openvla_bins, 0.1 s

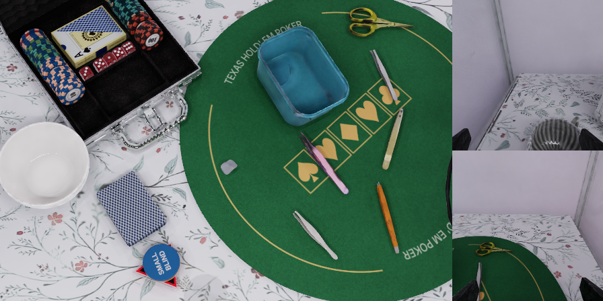R 363 -85 851, -10 -86 50, 99 -7 9, 90. L -441 -91 786, -23 -89 39, 96 -15 22, 93. Camera 879, 5 -36 -93

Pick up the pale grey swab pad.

126 127 130 122 129 126 228 138 129 127 121 126 130 238
